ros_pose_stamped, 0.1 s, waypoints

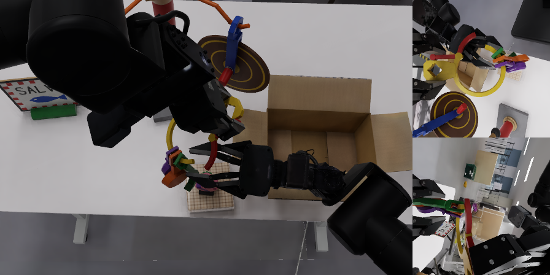R 365 70 233, 4 100 0, 96 -4 28, 33. L 411 25 332, 21 -47 -86, 91 40 0, 45. Camera 137 33 861, 40 4 -91, 9 -100 0
right_pose: {position: {x: 0.3647, y: 0.0698, z: 0.2329}, orientation: {x: -0.434, y: -0.556, z: -0.577, w: 0.412}}
right_gripper: {position: 0.0325}
left_pose: {position: {x: 0.4109, y: 0.0248, z: 0.3318}, orientation: {x: 0.526, y: 0.807, z: -0.145, w: 0.224}}
left_gripper: {position: 0.0453}

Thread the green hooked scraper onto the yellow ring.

right_pose: {position: {x: 0.3646, y: 0.0701, z: 0.2336}, orientation: {x: -0.435, y: -0.558, z: -0.574, w: 0.412}}
right_gripper: {position: 0.0331}
left_pose: {position: {x: 0.4110, y: 0.0247, z: 0.3319}, orientation: {x: 0.526, y: 0.808, z: -0.146, w: 0.220}}
left_gripper: {position: 0.0000}
